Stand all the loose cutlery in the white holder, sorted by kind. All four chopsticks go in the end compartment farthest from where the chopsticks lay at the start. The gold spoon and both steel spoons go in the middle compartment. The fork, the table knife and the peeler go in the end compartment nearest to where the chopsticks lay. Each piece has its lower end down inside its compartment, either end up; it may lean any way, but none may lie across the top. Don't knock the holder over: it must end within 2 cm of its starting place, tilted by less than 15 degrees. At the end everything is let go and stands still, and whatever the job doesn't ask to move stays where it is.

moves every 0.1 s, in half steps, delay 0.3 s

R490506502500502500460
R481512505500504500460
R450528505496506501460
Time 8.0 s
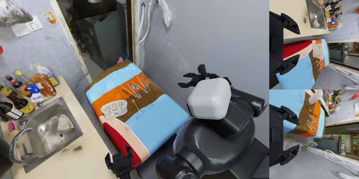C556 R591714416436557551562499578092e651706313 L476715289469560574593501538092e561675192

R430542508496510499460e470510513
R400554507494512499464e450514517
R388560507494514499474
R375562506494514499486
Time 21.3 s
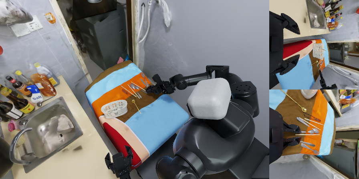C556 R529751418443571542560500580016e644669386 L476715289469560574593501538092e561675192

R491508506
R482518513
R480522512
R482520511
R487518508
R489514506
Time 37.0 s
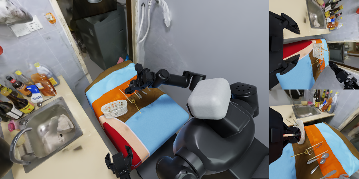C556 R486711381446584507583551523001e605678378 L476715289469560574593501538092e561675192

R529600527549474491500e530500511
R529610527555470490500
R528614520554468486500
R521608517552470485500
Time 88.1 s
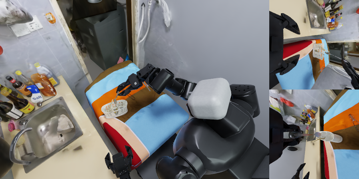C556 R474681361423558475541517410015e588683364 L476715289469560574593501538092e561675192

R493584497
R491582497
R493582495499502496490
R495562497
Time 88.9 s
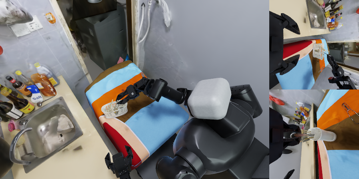C556 R470708361423559476538514409015e595693355 L476715289469560574593501538092e561675192

hold
hold
R500502498500500500514
R500500498500500500513
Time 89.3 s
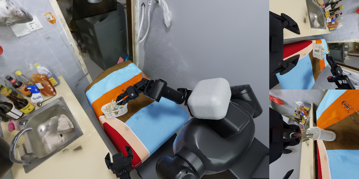C556 R470710361423559475539513409015e595693356 L476715289469560574593501538092e561675192

R506490501500500500511
R513478502502500500505
R525462514515496504500
R532452523528490509500
R526482534546486510500
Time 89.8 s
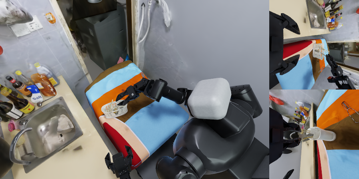C556 R471709361423559476539513409026e596693357 L476715289469560574593501538092e561675192

R517516538559482510500
R510546537562480505500
R511556541562482503500
R511560539563480499517
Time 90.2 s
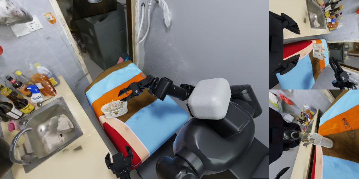C556 R476702367420558485543538418027e603692363 L476715289469560574593501538092e561675192

R513564538564480495517
R512564536563480491513
R514566534561480489505
R518564533561478487494
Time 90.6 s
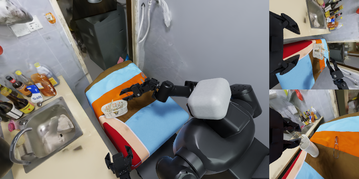C556 R477712375420559501551570450034e613690370 L476715289469560574593501538092e561675192

R524566534560478483493
R528564532559476480494
R529564529557474476500
R535562528554474472500
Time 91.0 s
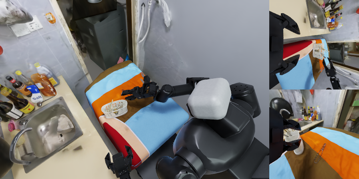C556 R480724382423561516561579492041e616685376 L476715289469560574593501538092e561675192

R540560530554474470500e504484513
R541556527551472467500e502484512
R545554527549474465500
R543546527547474465500
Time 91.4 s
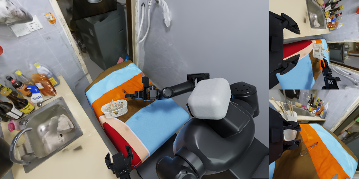C556 R486735388429565528570562534037e617680381 L476715289469560574593501538092e561675192

R545546523544474464500
R538536520537478469500
R531528517530482474500
R520518509521488482500
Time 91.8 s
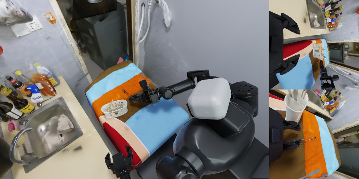C556 R495746393439570539572527564037e617676383 L476715289469560574593501538092e561675192

R511512504512492488500e495504497
R504506499505496495500e499508496
hold
hold
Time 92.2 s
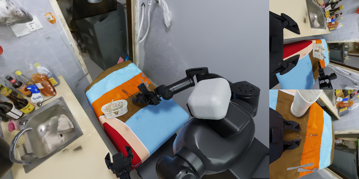C556 R501751396446571546566502575037e615672385 L476715289469560574593501538092e561675192

hold
hold
hold
hold
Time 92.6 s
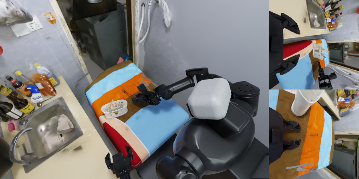C556 R501751397447571546566500575037e615673385 L476715289469560574593501538092e561675192

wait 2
R490510504
R483518509
R484524511
R488524512
R492522510
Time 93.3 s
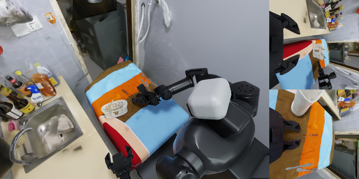C556 R500752397447571546566500575037e614673384 L476715289469560574593501538092e561675192

R493518507
R494512503
R496508503
R498506500
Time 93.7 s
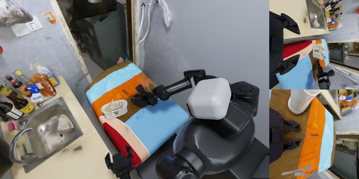C556 R498756399447571547566500575037e611675383 L476715289469560574593501538092e561675192

R500506500
R504506497500500498463
R506506497500500498463
R503506495498500498472
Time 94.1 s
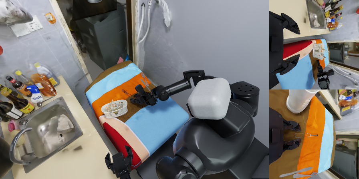C556 R497757400446570547566500575037e610675382 L476715289469560574593501538092e561675192

R503508495498500498480
R503498495498498498480
R503488495498498498480
R504468499
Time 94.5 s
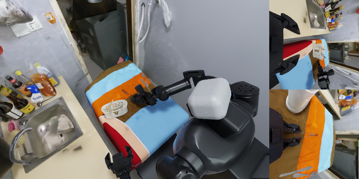C556 R497757400447570547566500575021e610675382 L476715289469560574593501538092e561675192

R501450504
R495436507e514488512
R495436505e514490510
R497460507
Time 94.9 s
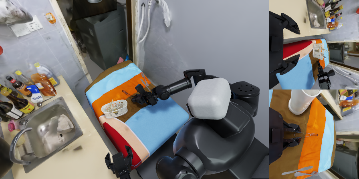C556 R498754399447572546566500576021e611674383 L476715289469560574593501538092e561675192

R501486504
R501498504
R501498504
R501498504
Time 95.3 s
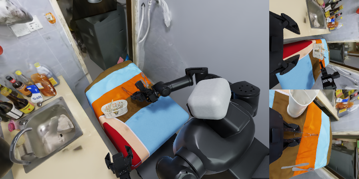C556 R497745399447571546566500576021e612672385 L476715289469560574593501538092e561675192

hold
R500498502
hold
R501498504
R501498504
R501498504
R500498502
R500498502
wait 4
R498492498496504501490
R495484495492508503490
R487466484481516505490
R481456471470524505490
R473438462461530509490
R470430456455534510490
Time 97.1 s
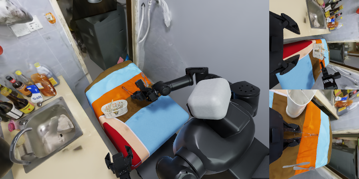C556 R497743399449573545569504572021e612672385 L476715289469560574593501538092e561675192

R471426460455536510490
R469424461455538510490e470516479
R471428462453538510490e468514477
R471428462451536511490
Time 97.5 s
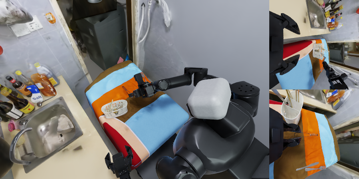C556 R493731392454582534583525550021e608672384 L476715289469560574593501538092e561675192

R474430468453536508490
R474430468454538506490
R474432468454538506490
R474432468453536508490e465478496
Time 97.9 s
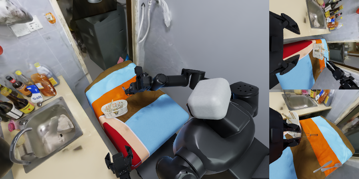C556 R488717385456588518590541515021e602674380 L476715289469560574593501538092e561675192

R475436472452536506490e468470502
R476434480456536504490
R477438476456538504490
R478442477454538504490
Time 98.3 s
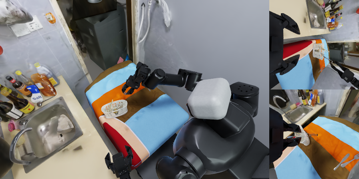C556 R484704379455590499587543476021e594672377 L476715289469560574593501538092e561675192

R478448477454536502490e469472495
R478452481454538502490e473468499
R482458489457538499490
R481468485455536500490
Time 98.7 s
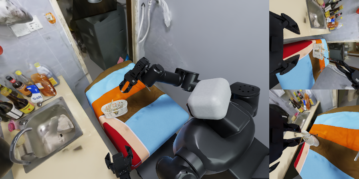C556 R480692374451586482575530441021e587669375 L476715289469560574593501538092e561675192

R484492489455536500490
R484514491455536498490e493500493
R491548493469524497490
R498566498486514498490
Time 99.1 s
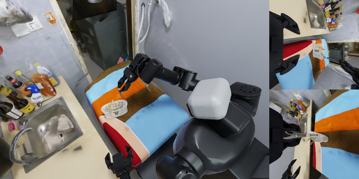C556 R477685372445578470555507417021e582665373 L476715289469560574593501538092e561675192

R501580496493506497490
R502582489
R501580494
R503584493
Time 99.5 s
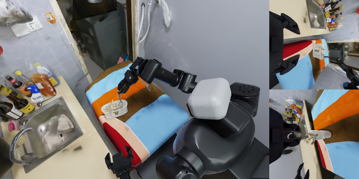C556 R475694371441573465542491410021e583669370 L476715289469560574593501538092e561675192

R503580495500502500490
R503578495
R503560495
R502542498
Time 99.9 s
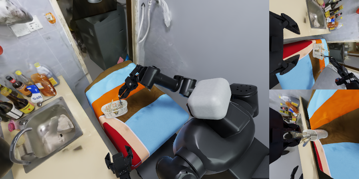C556 R475709370441573465542491410021e585677367 L476715289469560574593501538092e561675192

R500518498
R500506498
R499502496
hold
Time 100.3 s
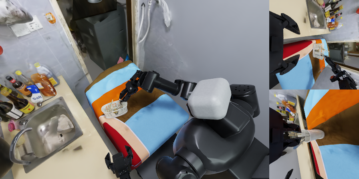C556 R476719370441573465541491409021e588682364 L476715289469560574593501538092e561675192

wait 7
R500500500500500498514
R500498500500500498513
R503486504502500500511
R509474505502500500505
R526454520513492502500
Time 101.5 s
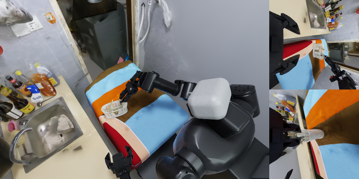C556 R476720370441573465541490409024e588682364 L476715289469560574593501538092e561675192

R543440535523486504500
R556468551539476503500
R560502554553466503500
R564536554557464498500
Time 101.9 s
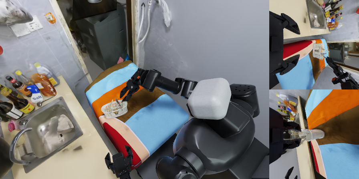C556 R479713371442574467544495410032e590680368 L476715289469560574593501538092e561675192

R564548552556464496500
R563556550556464494507
R566560551557464492507
R567562547555464488505
